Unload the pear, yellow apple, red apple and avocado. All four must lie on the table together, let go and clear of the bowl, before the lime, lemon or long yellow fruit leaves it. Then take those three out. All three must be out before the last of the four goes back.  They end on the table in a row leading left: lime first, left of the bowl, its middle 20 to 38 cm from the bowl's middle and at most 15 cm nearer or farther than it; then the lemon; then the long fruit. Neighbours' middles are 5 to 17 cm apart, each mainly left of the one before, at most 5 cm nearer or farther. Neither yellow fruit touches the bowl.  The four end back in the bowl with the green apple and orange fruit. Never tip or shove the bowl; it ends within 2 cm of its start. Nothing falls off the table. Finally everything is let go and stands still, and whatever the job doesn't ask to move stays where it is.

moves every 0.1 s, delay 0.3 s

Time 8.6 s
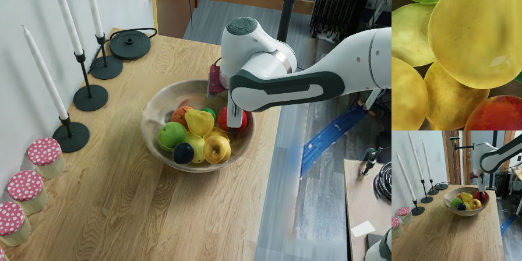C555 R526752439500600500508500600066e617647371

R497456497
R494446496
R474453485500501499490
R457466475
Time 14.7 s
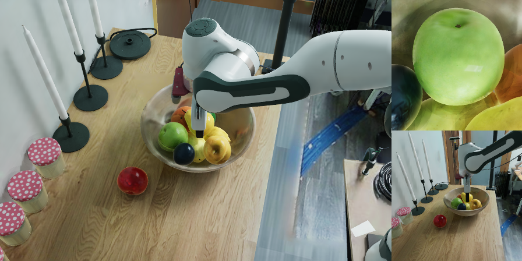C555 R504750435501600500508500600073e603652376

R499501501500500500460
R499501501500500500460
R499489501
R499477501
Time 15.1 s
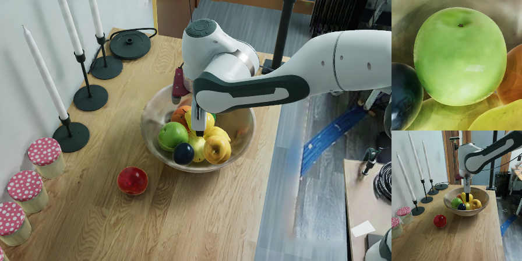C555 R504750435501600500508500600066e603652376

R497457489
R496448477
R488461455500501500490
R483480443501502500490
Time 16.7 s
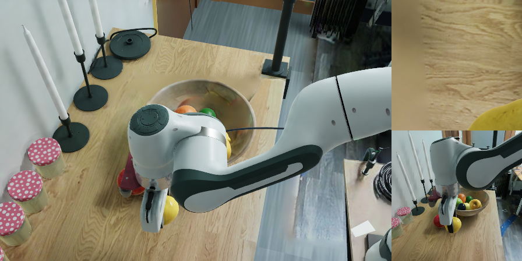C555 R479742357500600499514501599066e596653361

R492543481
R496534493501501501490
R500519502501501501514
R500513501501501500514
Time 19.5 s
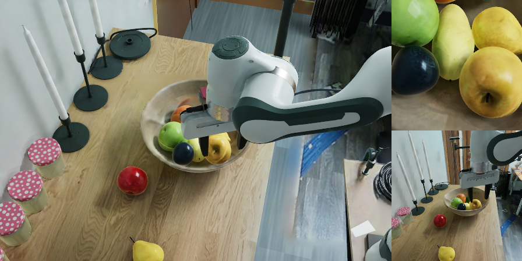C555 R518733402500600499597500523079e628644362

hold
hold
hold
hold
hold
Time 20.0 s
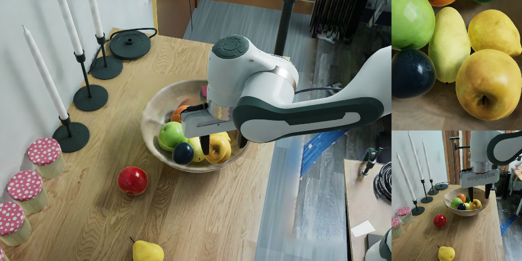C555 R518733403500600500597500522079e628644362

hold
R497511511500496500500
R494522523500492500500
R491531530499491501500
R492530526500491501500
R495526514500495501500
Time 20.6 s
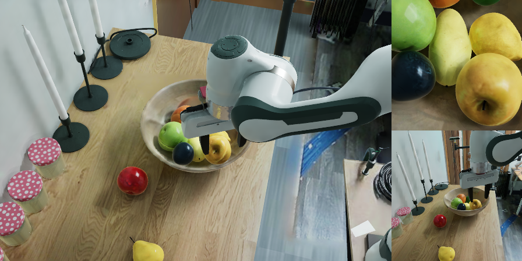C555 R517736405501600500596499526079e626644363

R497526507
R499522502
R499516501
R499507500499500501460
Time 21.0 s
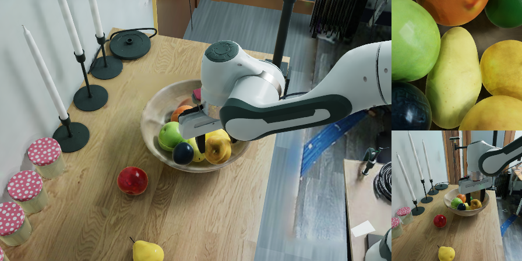C555 R515749415501600500594499535079e618646367

R499502499499500501460
R500501499499500500460
R500501499500500500460
R500501499500500500460
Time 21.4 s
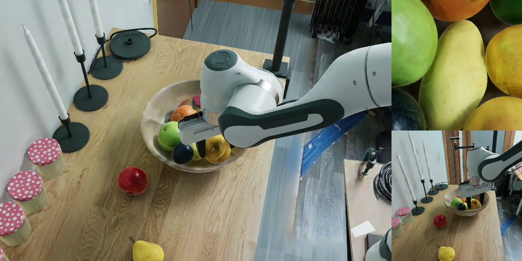C555 R515754415500600500594500535073e616647368

hold
R500489499
R500477499
R493457492
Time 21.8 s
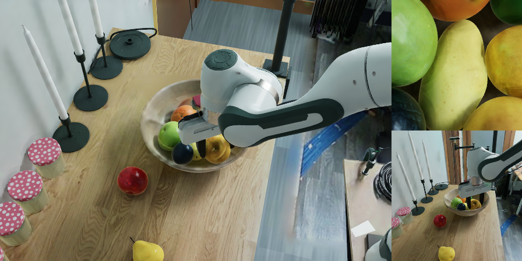C555 R515754415500600500594500535072e616647367

R487448484
R473457467
R464470457
R457490451
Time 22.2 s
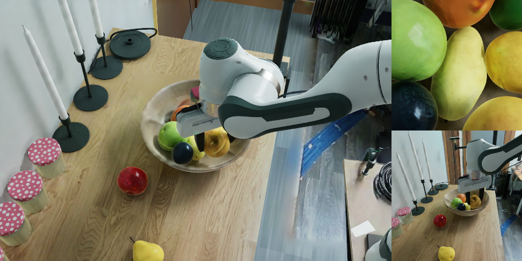C555 R512742413500600500594500535072e618646366

R456499453
R464524462
R470542469
R481558483
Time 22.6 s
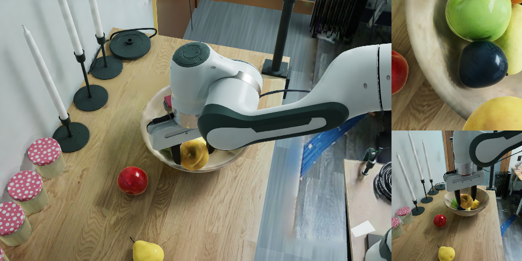C555 R497732394500600500593500535072e612647365

R488559491
R496545498
R498533500
R499518501500500501514
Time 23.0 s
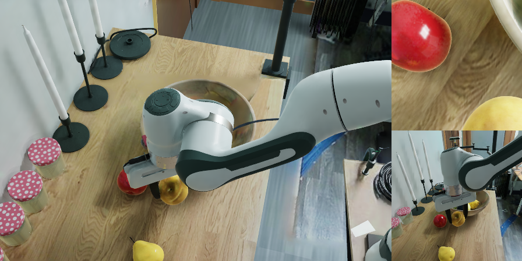C555 R486752382501600500594499535072e600652365

R499512501500500501508
R500500500500500500506
R500500500
R500494500
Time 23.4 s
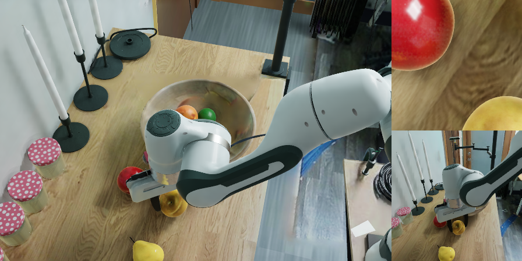C555 R486764381501600500594499535076e595655366

R500498500
hold
hold
hold
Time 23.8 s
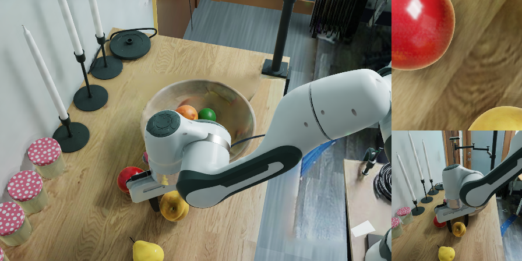C555 R486765381501600499594499535079e595655366

hold
R500485501
R500471501
R503449507500512500500
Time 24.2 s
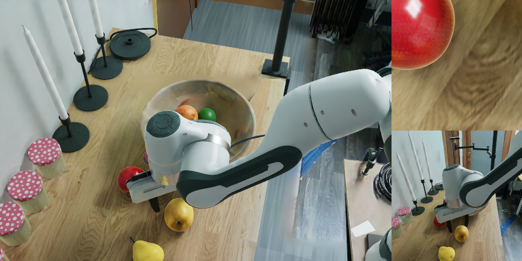C555 R486765381501600499594499535079e595654366

R504439513500524500500
R508450533500531499490
R510465547500535499490
R508486545500524500495
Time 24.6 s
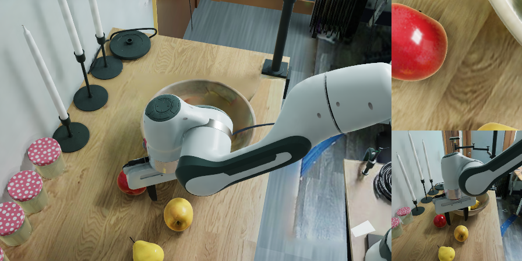C555 R486746384500600500599500517079e600652366

R505493530500512500500
R502498509500505500500
R500499503
hold
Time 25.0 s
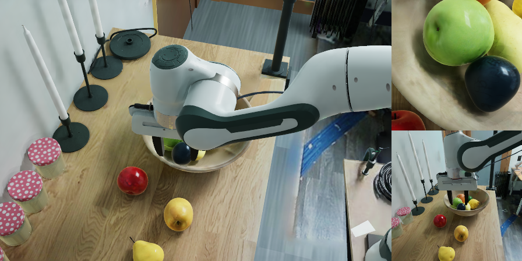C555 R489736400500600500598500482069e603651367

hold
hold
hold
R503509511500498500500
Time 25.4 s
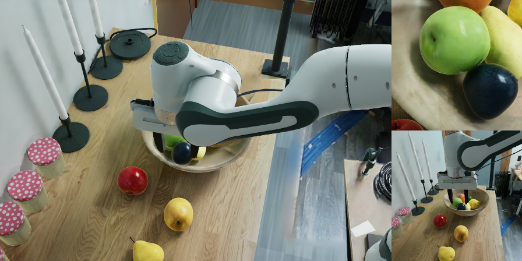C555 R489736402500600500598500479069e603651368

R505519522500497500500
R505527527500497500500
R503527521
R501525510
R501525505
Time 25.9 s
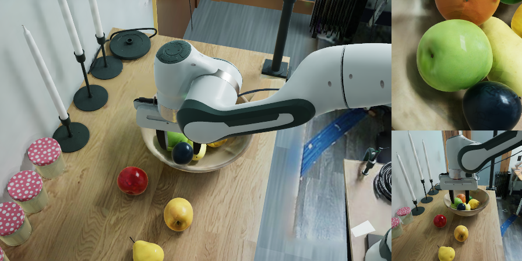C555 R491741408500600500598500482069e602651369

R500521501
R500515500
R500506500499499500460
R500502500499499500460
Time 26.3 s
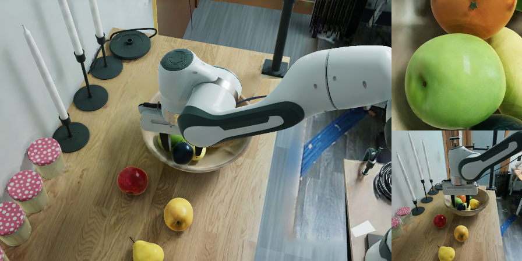C555 R492753413501600500598500483069e599653371

R499500500499500500460
R500500499500500500460
R500500499500500500460
R500500499500500500460
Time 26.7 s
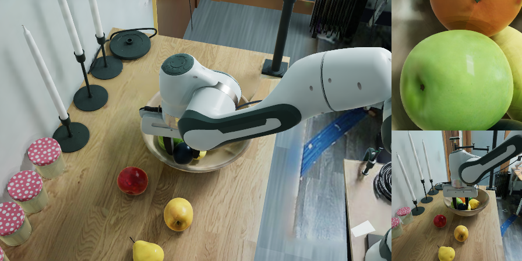C555 R492755413500600500599500483055e598654372

R500488499
R500475499
R496454494500497500490
R491444489500494500490
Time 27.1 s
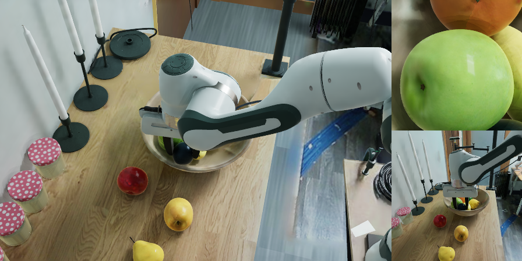C555 R492754413500600500599500483055e599653371

R474460472500490499490
R461481459500487499490
R452512453500484499490
R455522456501483499490
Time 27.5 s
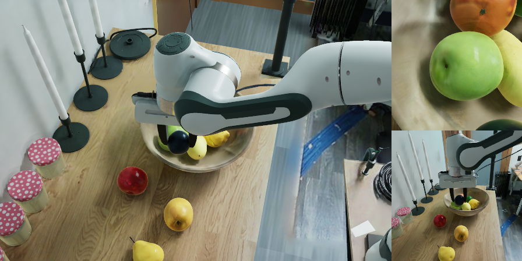C555 R487733407499600499600500492055e598654369

R459529460501483500490
R458531459500484501490
R465541466500486500490
R470548474500488500490
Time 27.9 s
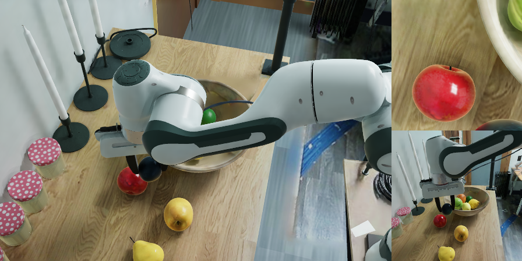C555 R470740388501600500599499515055e587660368

R484543488501494500490
R495535498501498501490
R501520504500499501518
R500514501500500501518
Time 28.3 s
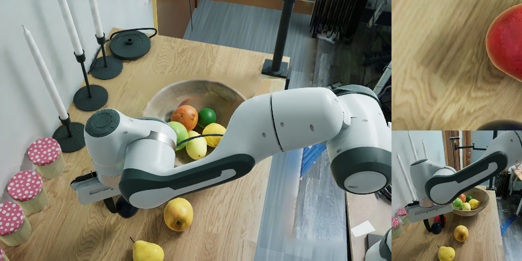C555 R457759374501600499594499534055e575671366

R499505499500500500514
hold
hold
hold
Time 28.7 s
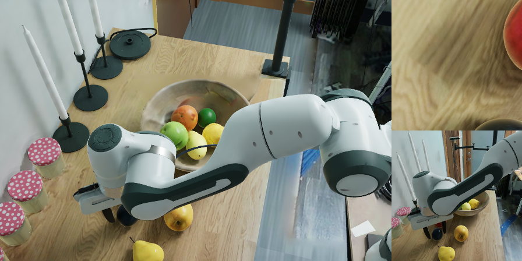C555 R456768374500600500594500535072e572673366

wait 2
R500487501
R501473501
R509452506500496500500
R516443511500492500500
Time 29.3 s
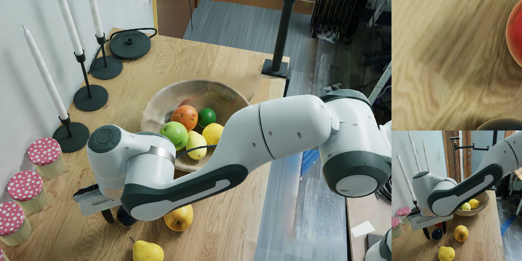C555 R456767374500600500594500535072e573673366

R530450524499487500506
R541462531499484499506
R549481537499483500500
R551488537499481500500
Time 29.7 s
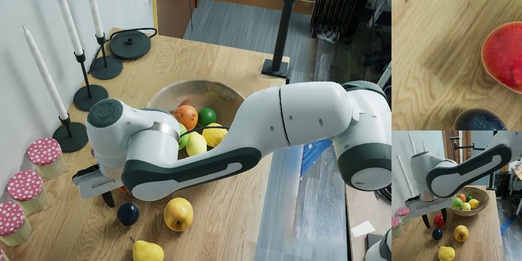C555 R460747378500600501590500544074e580666367

R551496538499479501500
R551499540499479501500
R551500539499479501500
R551500538500479501500
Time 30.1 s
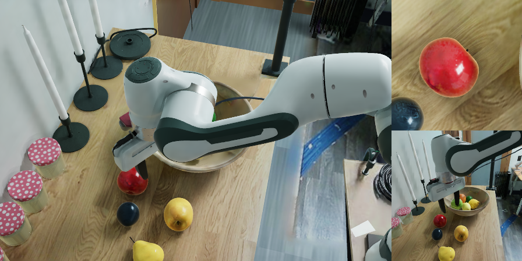C555 R483737397501600500571499570078e598654369

R550500539500481501500
R551501539499482501500
R549505538499484501500
R546508536500486501500
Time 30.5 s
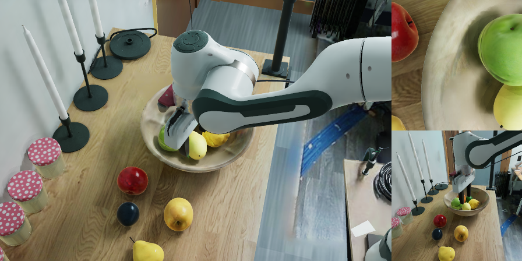C555 R505737415501600501546499589078e612648368

R531514524500491501500
R519517514500495501500
R505511504
R501503501
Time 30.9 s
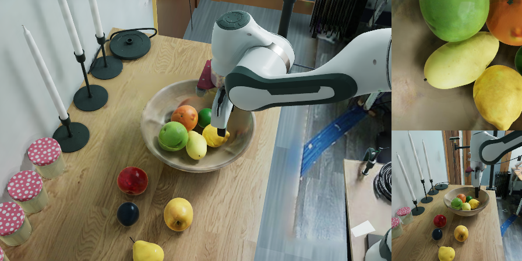C555 R524740430501600500527500596078e621645367

R499498499
hold
hold
hold
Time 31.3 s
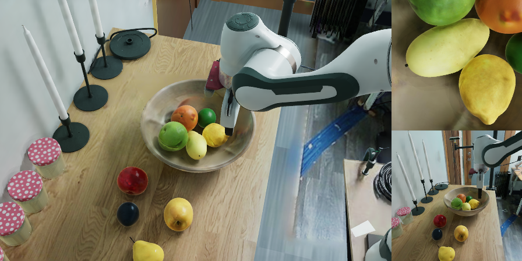C555 R526743431500600500525500597078e622645367

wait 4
R489512503
R478524505
R472534507
R475532507
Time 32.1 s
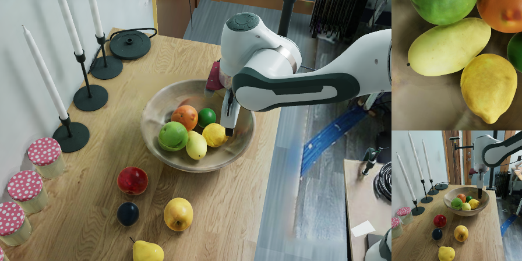C555 R525743431500600500525500597078e621646368

R485526505
R492525503
R497521501
R499517500
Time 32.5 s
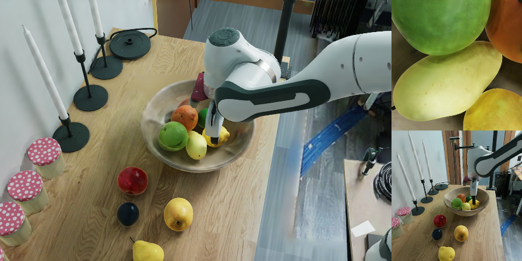C555 R516756433500600500525500597078e611649373

R499508500500500500460
R499503501500500500460
R499500501500500500460
R499500501500500500460
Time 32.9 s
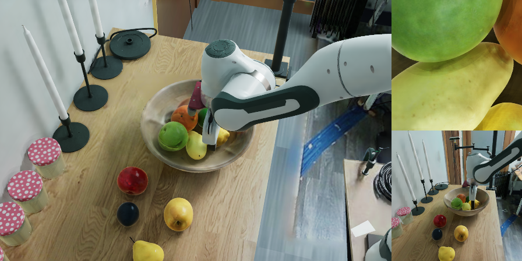C555 R515764433500600500525500597063e607651375

R499500501500500500460
R499501501500500500460
R500488500
R500475500
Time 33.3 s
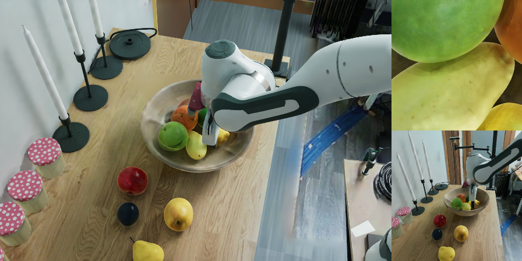C555 R515764434500600500525500597060e607651375

R501452492
R501441483
R499446462500499499490
R499458448
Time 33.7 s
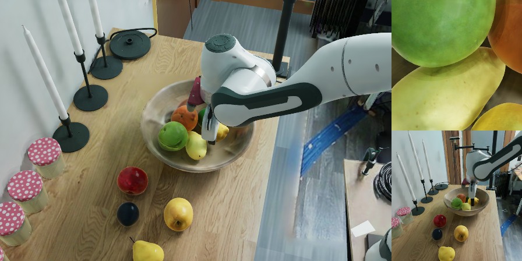C555 R514754433499600500525500597060e611649373

R499479436501498499490
R500489434
R500498433500499499490
R498500433500498500490
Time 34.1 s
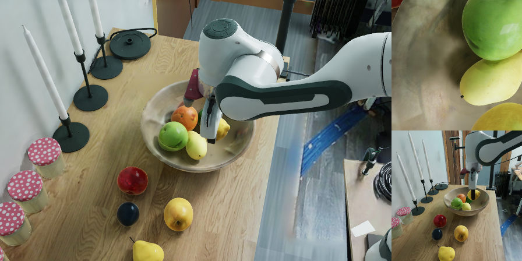C555 R513735412500600499522501597060e620646365

R498504433
R499507432501498500490
R498520436
R497532441500499500490
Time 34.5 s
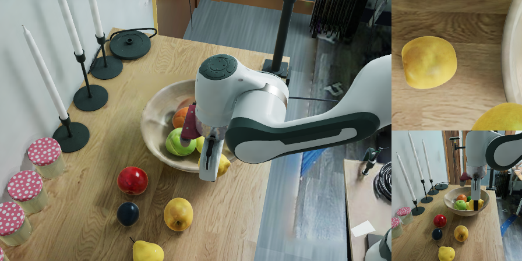C555 R512735386500600499520501598060e625644360

R498550458
R498559471500499501490
R498552488
R499541495
